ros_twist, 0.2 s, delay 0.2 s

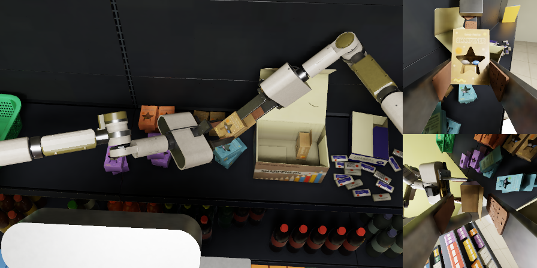R 571 -172 248, -31 73 -60, 38 -49 -79, 50. L 541 -111 210, 49 -79 -38, -87 -49 -10, 49. Camera -61 -82 1083, 56 3 -83, 5 -100 0

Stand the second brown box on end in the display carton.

right_twist: {linear: {x: -0.005, y: 0.007, z: -0.007}, angular: {x: 0.00, y: -0.01, z: -0.02}}
right_gripper: {position: 0.042}
left_twist: {linear: {x: 0.005, y: -0.014, z: 0.012}, angular: {x: 0.00, y: 0.00, z: 0.00}}
left_gripper: {position: 0.046}
